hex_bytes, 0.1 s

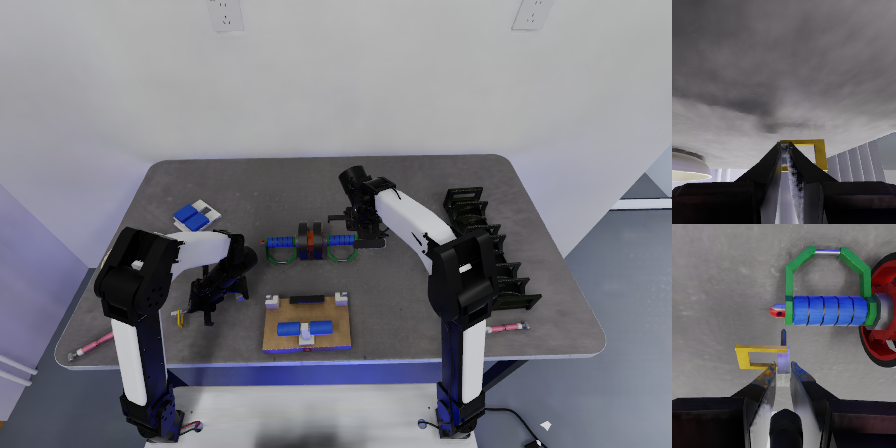R 62 681 575, -3 89 45, -100 -1 -4, 9. L -370 782 376, -67 71 -20, 28 -1 -96, 4. Camera 815, 0 76 64, 100 0 0

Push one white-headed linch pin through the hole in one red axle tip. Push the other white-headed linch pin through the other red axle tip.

800800800800800800FFF8148018117FB8037F2FFF
